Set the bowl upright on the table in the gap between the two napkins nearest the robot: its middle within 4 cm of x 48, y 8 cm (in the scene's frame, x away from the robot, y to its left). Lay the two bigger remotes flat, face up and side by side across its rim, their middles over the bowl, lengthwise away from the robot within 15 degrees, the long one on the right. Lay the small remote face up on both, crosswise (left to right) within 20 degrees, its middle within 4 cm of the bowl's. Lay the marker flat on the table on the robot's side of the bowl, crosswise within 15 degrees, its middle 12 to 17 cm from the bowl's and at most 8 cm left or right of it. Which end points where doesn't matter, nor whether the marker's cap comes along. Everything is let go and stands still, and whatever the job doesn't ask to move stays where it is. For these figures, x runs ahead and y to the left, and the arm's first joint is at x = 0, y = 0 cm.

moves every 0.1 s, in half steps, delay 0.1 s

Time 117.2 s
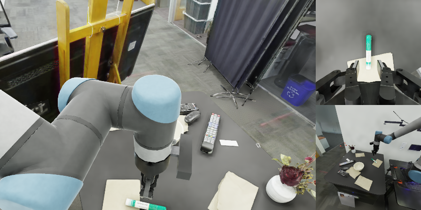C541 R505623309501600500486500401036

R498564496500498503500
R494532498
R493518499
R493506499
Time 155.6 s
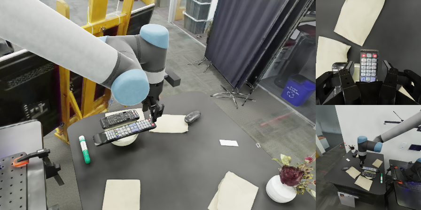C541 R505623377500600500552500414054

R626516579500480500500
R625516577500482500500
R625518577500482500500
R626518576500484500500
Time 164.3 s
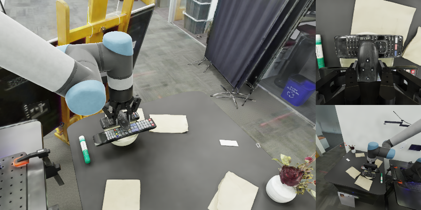C541 R478629373500600500589500545036

R500486500500500500524
R500474500500500500517
R500434500500500500529
R502406501500500497525
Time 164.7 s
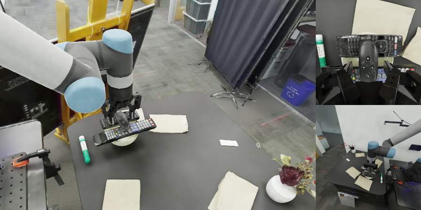C541 R478626372499600500589501545060

R504380501500500497524
R504378501501500498511
R503404502
R503432502
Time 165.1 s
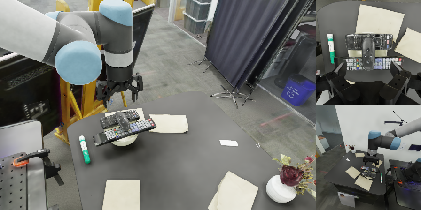C541 R478607372499600500589501545085

R502468501
R502482501
R502492501
R502494501
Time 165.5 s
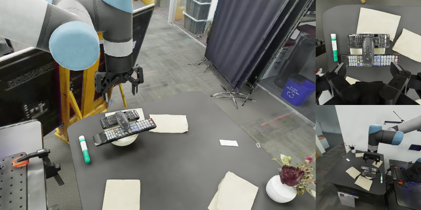C541 R478602372499600500589501545085

R502494501
R502494501
R502496501
hold
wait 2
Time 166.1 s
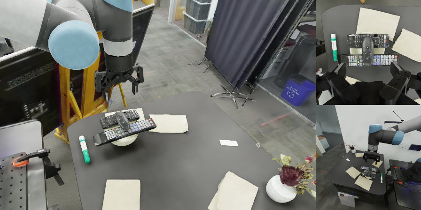C541 R478601372499600500589500545085

hold
hold
hold
hold
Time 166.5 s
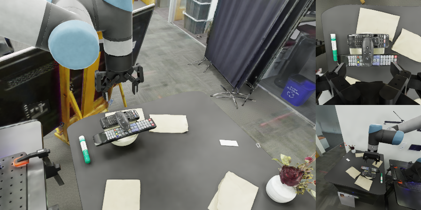C541 R478601372500600500589500545085

hold
hold
hold
hold
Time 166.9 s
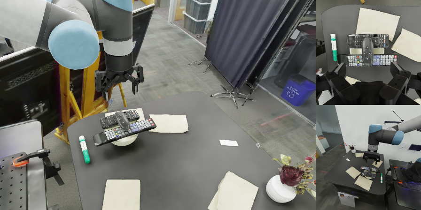C541 R478601373500600500589500545085

hold
hold
hold
hold
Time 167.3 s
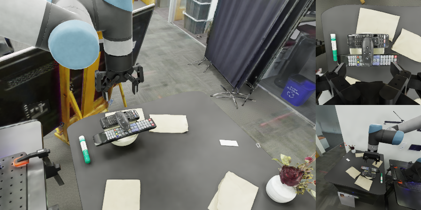C541 R478601373500600500589500545085

done
